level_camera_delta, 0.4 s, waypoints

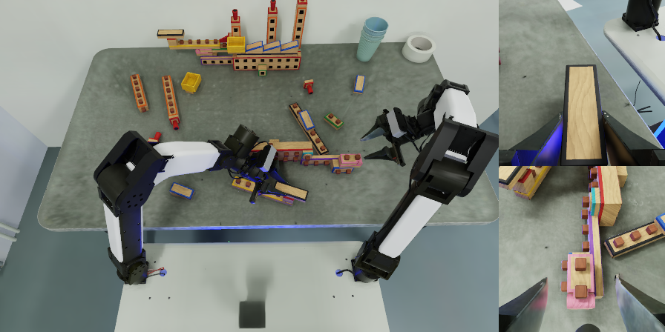R 319 703 438, -70 71 0, -1 -1 100, 54. L 87 755 337, 81 50 -30, -35 1 -94, 31. Camera 823, -1 88 48, 100 1 0

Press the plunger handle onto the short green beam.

R500500500500500500501 L497512499499499503469
